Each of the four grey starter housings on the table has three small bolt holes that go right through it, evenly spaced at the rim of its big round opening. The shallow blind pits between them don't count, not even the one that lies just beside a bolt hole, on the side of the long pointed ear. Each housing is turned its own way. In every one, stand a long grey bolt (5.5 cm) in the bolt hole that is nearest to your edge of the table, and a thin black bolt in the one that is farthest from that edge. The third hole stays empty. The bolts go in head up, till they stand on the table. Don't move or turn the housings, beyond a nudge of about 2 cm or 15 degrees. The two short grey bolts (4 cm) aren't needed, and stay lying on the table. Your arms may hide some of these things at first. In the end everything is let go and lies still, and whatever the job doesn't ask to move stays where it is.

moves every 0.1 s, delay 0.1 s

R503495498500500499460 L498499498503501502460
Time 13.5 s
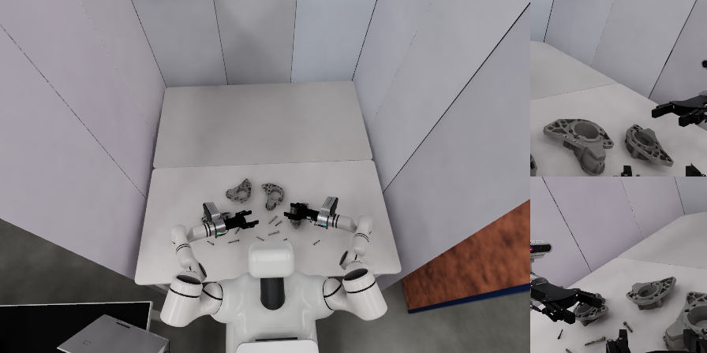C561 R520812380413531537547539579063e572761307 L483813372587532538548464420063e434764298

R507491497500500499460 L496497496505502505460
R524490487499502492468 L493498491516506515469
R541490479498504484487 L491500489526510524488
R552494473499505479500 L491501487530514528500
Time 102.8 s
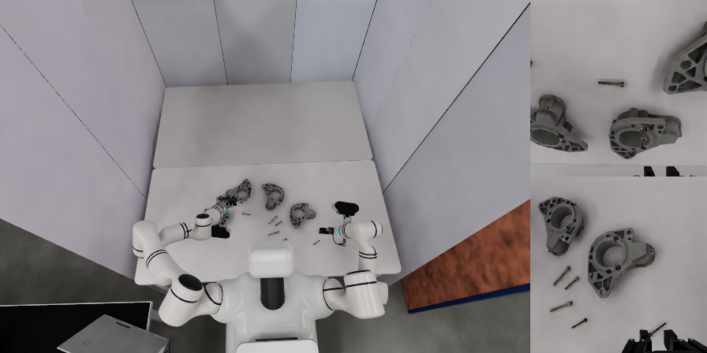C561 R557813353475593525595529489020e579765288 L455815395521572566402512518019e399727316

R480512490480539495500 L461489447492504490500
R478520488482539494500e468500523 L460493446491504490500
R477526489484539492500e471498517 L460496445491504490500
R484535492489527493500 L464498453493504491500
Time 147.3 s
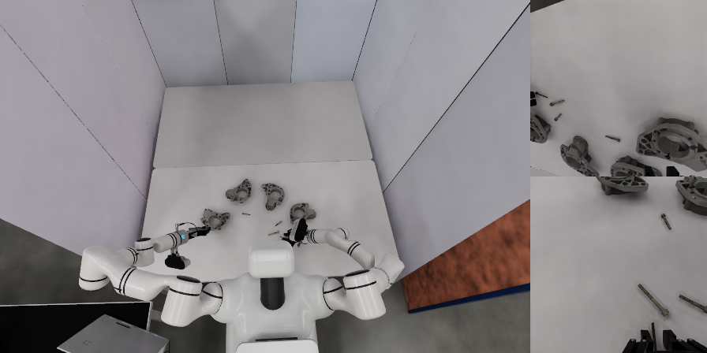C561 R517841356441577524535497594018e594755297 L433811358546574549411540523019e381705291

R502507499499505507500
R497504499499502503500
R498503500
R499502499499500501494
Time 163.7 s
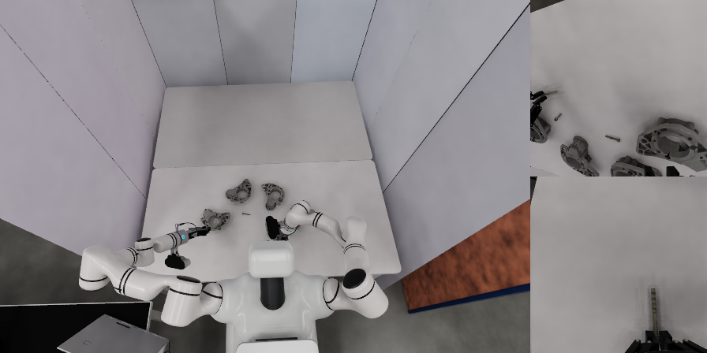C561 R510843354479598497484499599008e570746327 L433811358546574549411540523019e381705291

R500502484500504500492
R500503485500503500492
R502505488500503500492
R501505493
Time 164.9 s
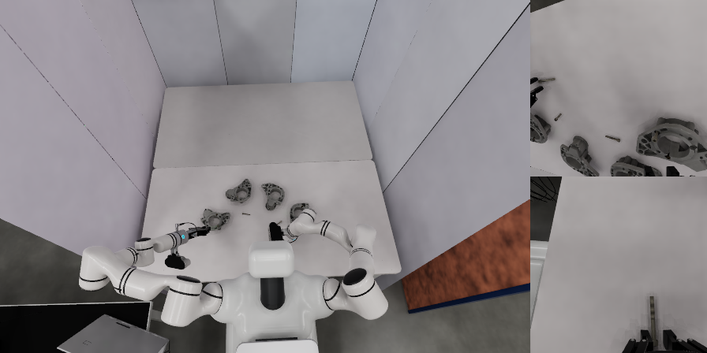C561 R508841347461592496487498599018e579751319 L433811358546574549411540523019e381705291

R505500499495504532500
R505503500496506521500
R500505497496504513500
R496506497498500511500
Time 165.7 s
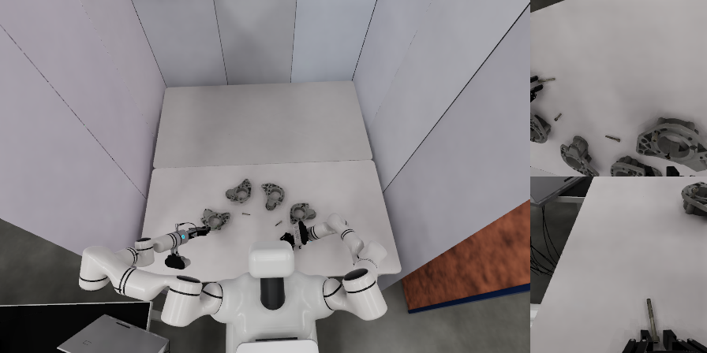C561 R510844347429570493490500600017e582756310 L433811358546574549411540523019e381705291

R500502500
hold
R500502500500500500485
R501502500500500500485
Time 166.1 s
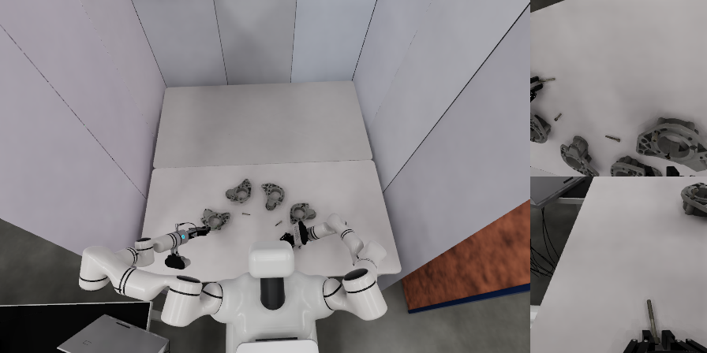C561 R509844346429570493490500599008e582756310 L433811358546574549411540523019e381705291

R501501501500500499492
R501501501500500499492
R501501501500500499492
hold
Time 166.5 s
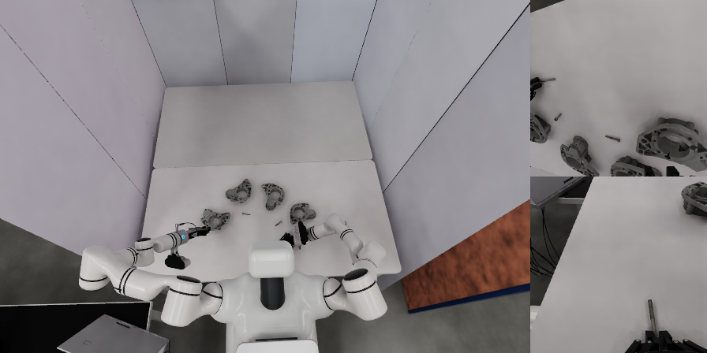C561 R509844346429570493490500600008e582756310 L433811358546574549411540523019e381705291

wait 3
R501496501
R501491501
R501475510507495500492
R501462518514491500492
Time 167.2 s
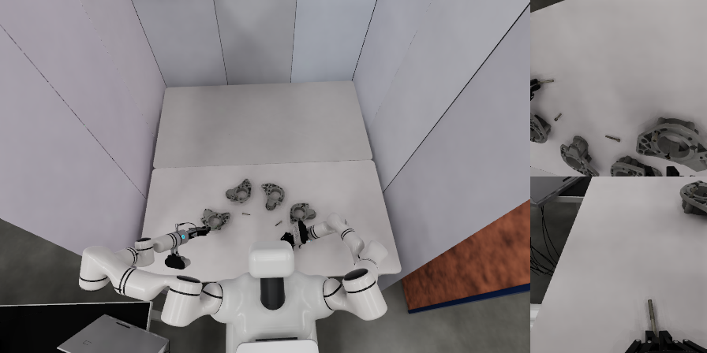C561 R510841348430572494488497599008e585755310 L433811358546574549411540523019e381705291

R502463529525484497492
R505472533532479494492
R503478535535476493492
R502482534535475492492
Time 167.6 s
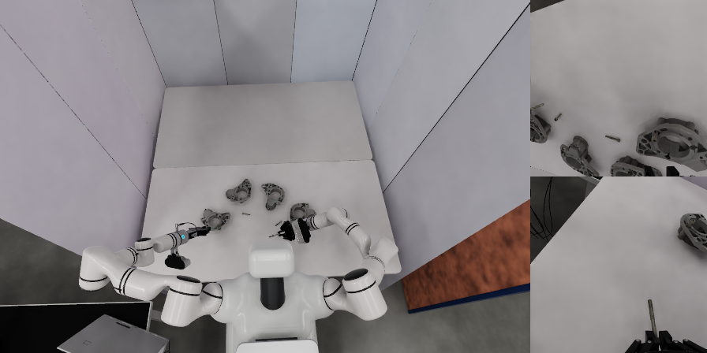C561 R511829361435576506460459582008e591750312 L433811358546574549411540523019e381705291

R502486533534475490492
R501488533534474489492
R501489533533474487492e497498506
R500490533533474486492e496498506
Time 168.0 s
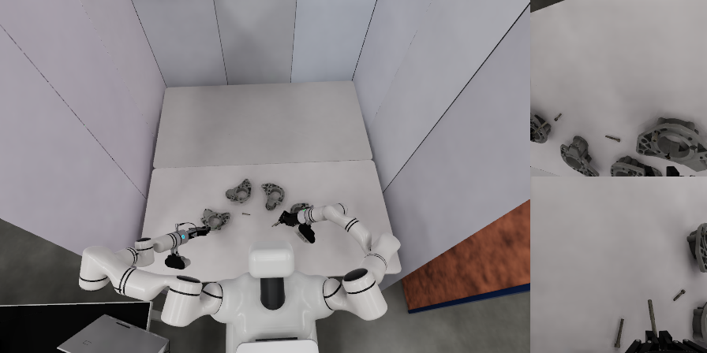C561 R513825375442579522429438534008e591747315 L433811358546574549411540523019e381705291

R498492532532473485492
R499493532531474483492
R501493535530474482492
R500494534530474480492
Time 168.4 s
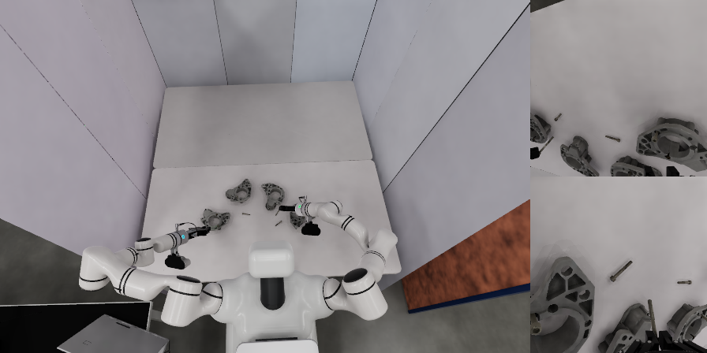C561 R513823389449577537414455475008e589745319 L433811358546574549411540523019e381705291

R501496535528476480492
R500497534526476479492
R499499528518484485492
R497500520512490491492e488500507
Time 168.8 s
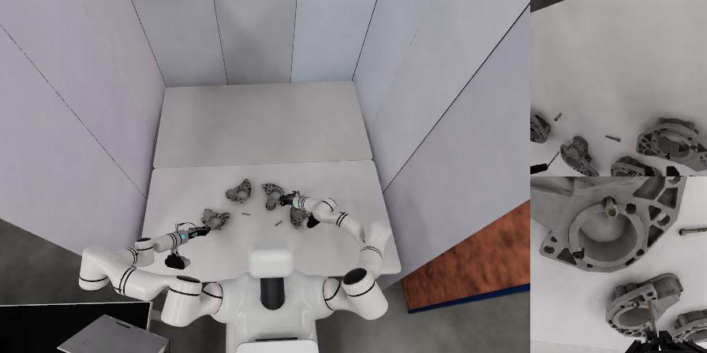C561 R514822401456575550420491441008e587743323 L433811358546574549411540523019e381705291

R497501510505495496492
R497502502
R496500499
R497500498
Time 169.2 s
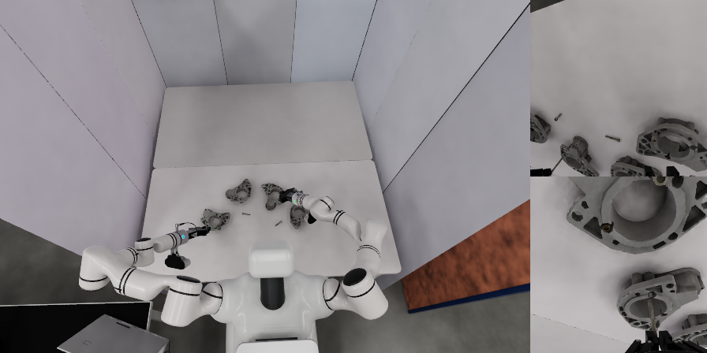C561 R514823405457573553423501436008e584743325 L433811358546574549411540523019e381705291

R497500498
R497500498
R498500499
hold
hold
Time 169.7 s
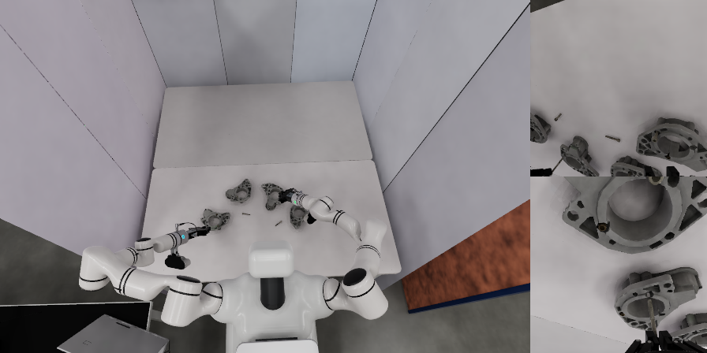C561 R513823405456573552423500436008e584743325 L433811358546574549411540523019e381705291

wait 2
R501501499
R502502499
R502503499
R501503500
R500503500
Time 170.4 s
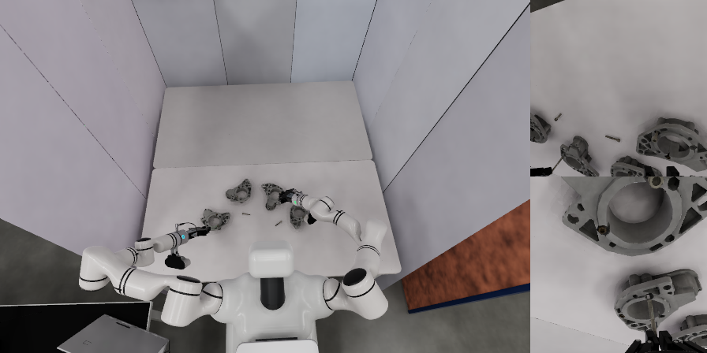C561 R514823405456573552424500436008e584743325 L433811358546574549411540523019e381705291

R500503500
R500502500
R500502500
R500502500
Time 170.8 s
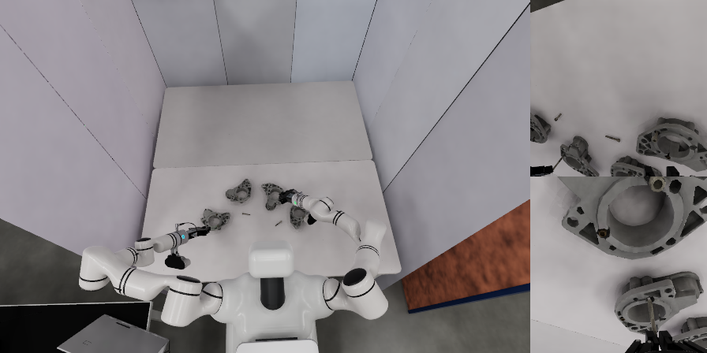C561 R514824405456573552423500436008e583743324 L433811358546574549411540523019e381705291

R500503500
R500503500
R500502500
R500502500
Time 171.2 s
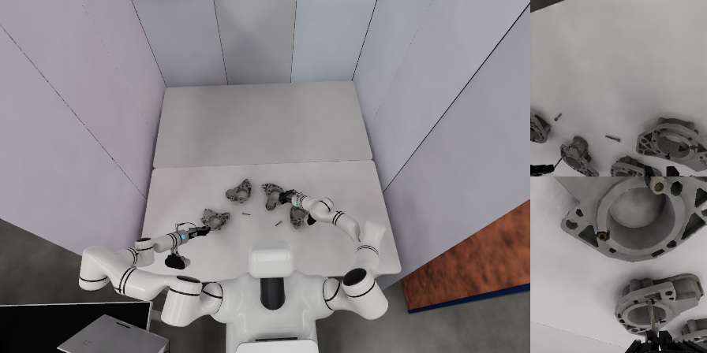C561 R514825405456573552423500436008e583744324 L433811358546574549411540523019e381705291

hold
R500502500
hold
R500501500
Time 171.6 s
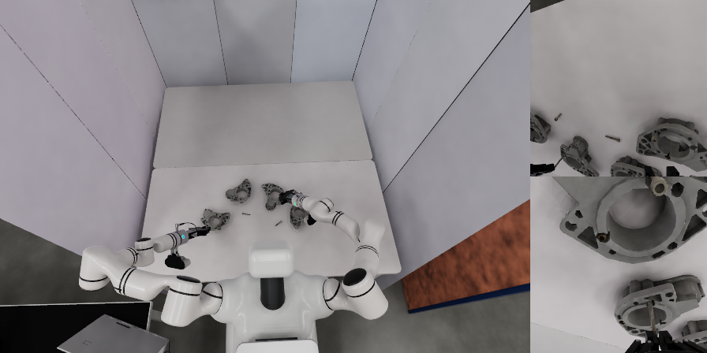C561 R514826405456573552423500436008e583744324 L433811358546574549411540523019e381705291

R500501500
R500502500
hold
hold
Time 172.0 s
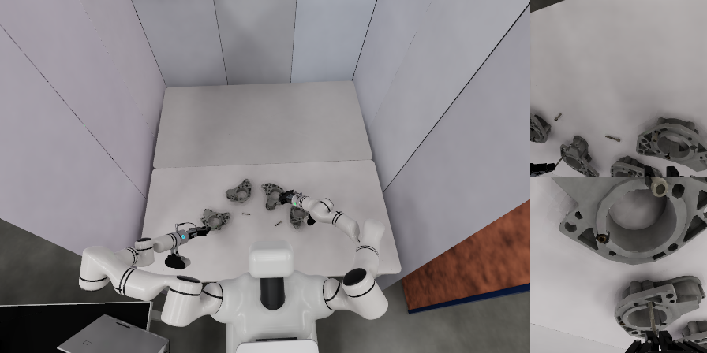C561 R514826405456573552423500436008e583744324 L433811358546574549411540523019e381705291

R500501500
R500502500
R500502500
R500502500
R500502500
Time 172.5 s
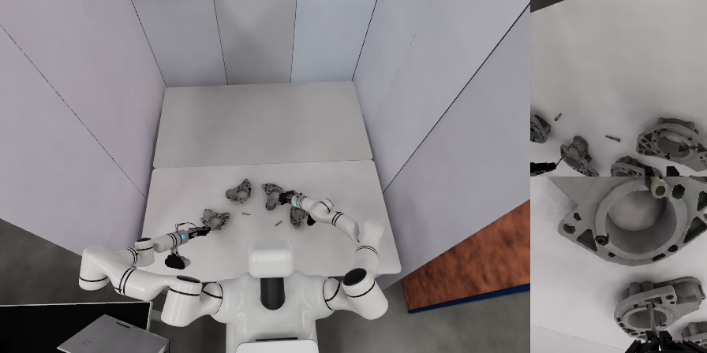C561 R514827405456573552423500436008e582744324 L433811358546574549411540523019e381705291

R500503500
R501503500
R501505500
R500506500
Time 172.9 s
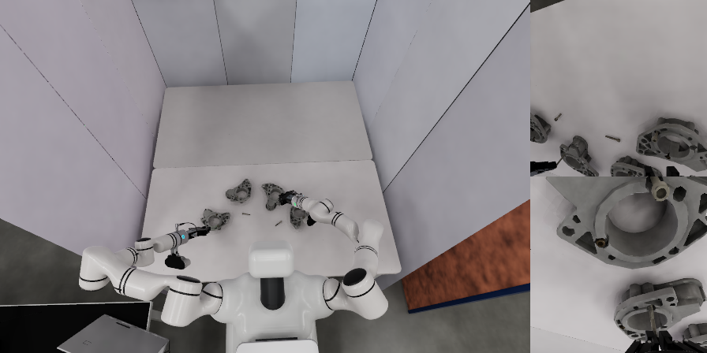C561 R514828405456573552423500436008e582745324 L433811358546574549411540523019e381705291

R500505500
R499504500
R499505500
R499504500
